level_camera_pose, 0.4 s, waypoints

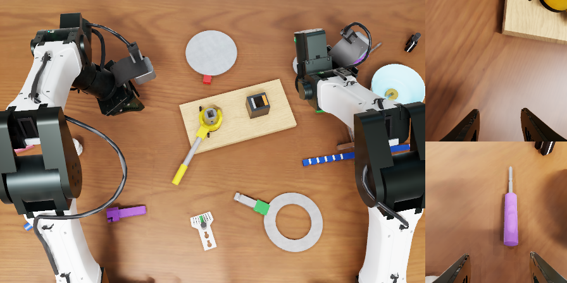R 295 848 486, 57 60 56, 69 2 -72, 41. L -166 827 383, 52 86 2, 36 -20 -91, 30. Camera 898, 0 94 33, 100 0 0
R574712371557560556569502428041 L459707346552586502536480409030

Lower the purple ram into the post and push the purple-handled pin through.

R577712371561558553566500424041 L458707346552586502536481409030
